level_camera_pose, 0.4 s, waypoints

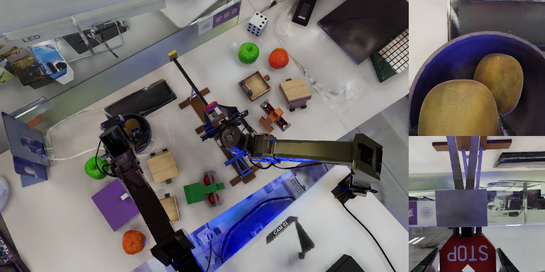R 34 910 306, -49 40 78, -85 -2 -52, 45. L -261 987 224, -25 84 47, 88 -1 48, 56. Camera 1062, 1 97 23, 100 -1 0
R508728327451540578415498448045 L435747306475584547588499548056

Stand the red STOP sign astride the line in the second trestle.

R508728327451540577415498447000 L434748307474585547587500549015
